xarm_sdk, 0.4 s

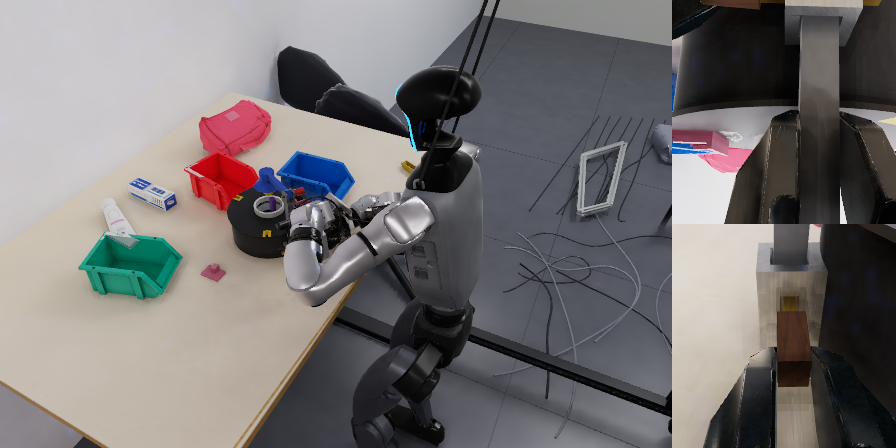R 268 32 27, 43 88 -19, 90 -44 0, 12. L 288 79 89, 63 -30 -72, 44 90 1, 14. Camera -285 827 881, 40 -66 -64, -85 -52 0
right.set_servo_cartesian([268.1, 31.5, 27.0, -179.8, -78.8, 63.5])
right.set_gripper_position(123)
left.set_servo_cartesian([287.9, 78.6, 89.2, 179.4, 44.1, 153.5])
left.set_gripper_position(144)

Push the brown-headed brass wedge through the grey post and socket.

right.set_servo_cartesian([273.7, 43.7, 28.0, -179.7, -79.1, 63.1])
right.set_gripper_position(0)
left.set_servo_cartesian([286.9, 78.2, 88.4, 179.7, 43.7, 153.3])
left.set_gripper_position(0)
